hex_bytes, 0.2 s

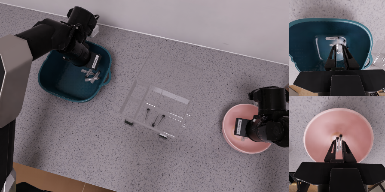R 301 700 163, 5 97 23, 98 0 -20, 17. L -177 687 376, 8 97 23, 94 0 -33, 21. Camera 748, 0 93 36, 100 0 0

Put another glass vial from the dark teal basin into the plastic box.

800800800800800800FFF7EE7ED855800800800C2D
